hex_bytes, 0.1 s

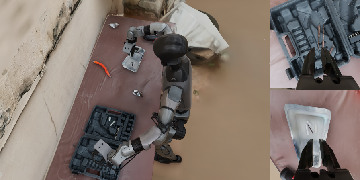R -21 1045 992, -6 99 -16, -92 1 40, 14. L -135 1049 324, -38 87 32, 63 -1 78, 12. Camera 1119, 1 83 56, 100 -1 0

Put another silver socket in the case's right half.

800800800800800800D7E81F85D8127DD7F3847DCE
